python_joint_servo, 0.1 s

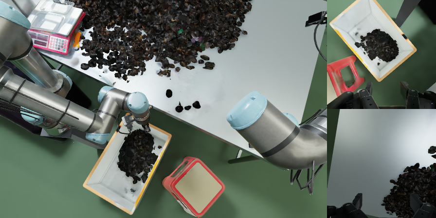R joints 45 -126 111 -95 -70 -42, 375 -616 422, 47 2 -88, -2 100 1, 88. L joints -15 -81 123 -132 -90 -41, 12 79 66, 0 0 -100, 90 44 0, 57. Camera -234 -26 1009, 33 1 -94, 7 -100 1
right.servo_j([0.777, -2.206, 1.936, -1.652, -1.219, -0.741])
right.gripper.move(0.088)
left.servo_j([-0.256, -1.410, 2.145, -2.304, -1.571, -0.715])
left.gripper.move(0.057)

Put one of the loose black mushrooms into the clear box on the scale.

left.servo_j([-0.193, -1.276, 1.934, -2.228, -1.571, -0.556])
